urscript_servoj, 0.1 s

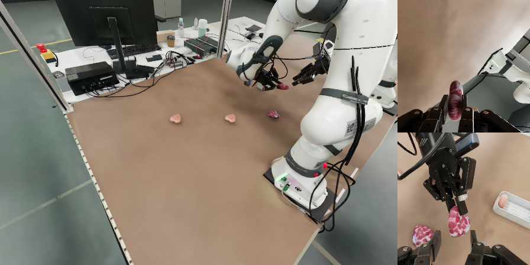R joints 59 24 15 -106 -56 140 81, 289 139 194, 53 20 -83, 49 -87 9, 46. L joints -15 25 -4 -122 -59 100 16, 349 168 143, -59 -71 -39, 34 -66 67, 22. Camera -2 1097 673, 48 -46 -75, -63 -78 8
servoj([1.0265, 0.4181, 0.2591, -1.8456, -0.9733, 2.4515, 1.4087]) # right
rq_move(122) # right
servoj([-0.2679, 0.4385, -0.0776, -2.1366, -1.0258, 1.7480, 0.2816]) # left
rq_move(192) # left

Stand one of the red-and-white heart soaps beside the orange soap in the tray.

servoj([1.1063, 0.4307, 0.2171, -1.8524, -1.1429, 2.3957, 1.5135]) # right
servoj([-0.2791, 0.4954, -0.0681, -2.0475, -0.9626, 1.6715, 0.1129]) # left
rq_move(254) # left
